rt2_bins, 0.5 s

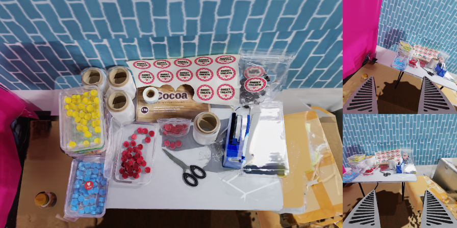R 337 -251 196, 93 1 -37, 0 -100 -3, 119. L 342 251 203, 94 -1 -35, 11 -94 34, 119. Base. Camera 640 -80 954, 36 4 -93, 0 -100 -4

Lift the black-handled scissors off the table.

0 128 128 128 128 128 128 3 128 128 128 128 128 128 2 148 128 128
